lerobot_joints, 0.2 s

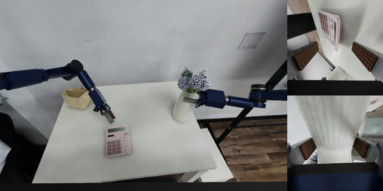R joints -37 36 -71 34 -66 -140, 494 -208 192, 23 97 1, -97 23 -1, 69. L joints 20 70 -33 34 -89 60, 414 154 74, -54 -52 -66, 72 12 -69, 75. Torso joints 72. Base. Camera 23 -1 678, 69 -1 -73, -1 -100 0
{"right_j1.pos": -37.3, "right_j2.pos": 35.5, "right_j3.pos": -70.8, "right_j4.pos": 33.9, "right_j5.pos": -65.9, "right_j6.pos": -140.1, "right_grip.pos": 91, "left_j1.pos": 19.9, "left_j2.pos": 70.1, "left_j3.pos": -32.9, "left_j4.pos": 34.4, "left_j5.pos": -89.2, "left_j6.pos": 59.8, "left_grip.pos": 99, "t1.pos": 71.8, "forward.pos": 0.0, "left.pos": 0.0, "turn_left.pos": 0.0}

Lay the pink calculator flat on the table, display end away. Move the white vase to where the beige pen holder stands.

{"right_j1.pos": -37.5, "right_j2.pos": 35.4, "right_j3.pos": -70.9, "right_j4.pos": 33.8, "right_j5.pos": -65.7, "right_j6.pos": -140.1, "right_grip.pos": 77, "left_j1.pos": 19.7, "left_j2.pos": 69.8, "left_j3.pos": -33.3, "left_j4.pos": 34.4, "left_j5.pos": -89.2, "left_j6.pos": 59.6, "left_grip.pos": 100, "t1.pos": 71.8, "forward.pos": -0.1, "left.pos": 0.1, "turn_left.pos": 0.0}
